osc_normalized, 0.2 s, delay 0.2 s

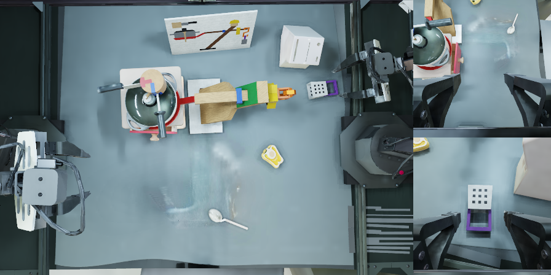R 179 -362 49, -12 73 -68, 99 16 0, 57. L -39 220 285, -1 -58 -82, -100 0 1, 61. Camera 0 2 848, 5 -1 -100, -1 -100 1

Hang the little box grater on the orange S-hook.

[0.002, -0.001, 0.001, 0.000, 0.000, 0.000, -0.89, 0.000, 0.000, 0.000, 0.000, 0.000, 0.000, -1.00]
